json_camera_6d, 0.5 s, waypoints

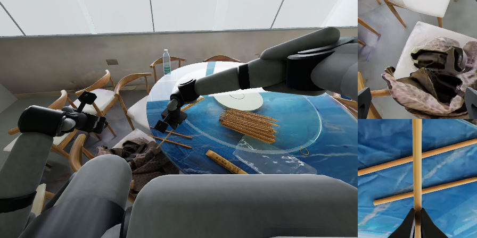R -21 40 592, 0 70 72, -83 -40 39, 5. L -361 12 525, -4 7 100, 96 27 2, 89. Base. Camera 549, 0 -70 -72
{"right": {"position": [-0.021, 0.040, 0.592], "rotation": [-0.555, 0.597, -0.580, -0.832, -0.397, 0.387], "gripper": 0.005}, "left": {"position": [-0.361, 0.012, 0.525], "rotation": [0.271, -0.959, 0.076, 0.962, 0.274, 0.023], "gripper": 0.089}, "base": [0.000, 0.000, 0.000]}

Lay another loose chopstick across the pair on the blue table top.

{"right": {"position": [-0.103, 0.059, 0.623], "rotation": [-0.312, 0.684, -0.659, -0.950, -0.220, 0.221], "gripper": 0.000}, "left": {"position": [-0.361, 0.012, 0.525], "rotation": [0.272, -0.959, 0.077, 0.961, 0.274, 0.023], "gripper": 0.089}, "base": [0.000, 0.000, 0.001]}
